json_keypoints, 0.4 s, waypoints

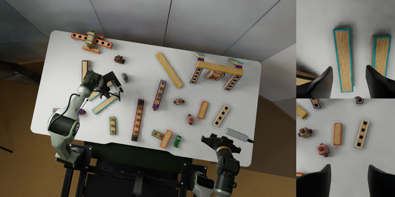R 216 -335 239, 44 -4 -90, -13 -99 -2, 46. L 362 244 69, 0 3 -100, -72 -70 -2, 49. Camera 210 -23 1295, 11 2 -99, 18 -98 0
{"right": {"points": [163.9, -329.6, 347.2, 220.6, -302.1, 240.0, 212.0, -367.1, 238.8]}, "left": {"points": [361.2, 240.5, 188.8, 337.1, 219.8, 68.2, 386.1, 267.7, 69.6]}}

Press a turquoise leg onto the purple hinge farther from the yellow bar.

{"right": {"points": [164.1, -329.6, 347.1, 220.7, -301.5, 239.8, 212.0, -367.4, 238.5]}, "left": {"points": [383.2, 236.1, 168.7, 359.3, 211.0, 48.9, 406.2, 260.6, 48.6]}}
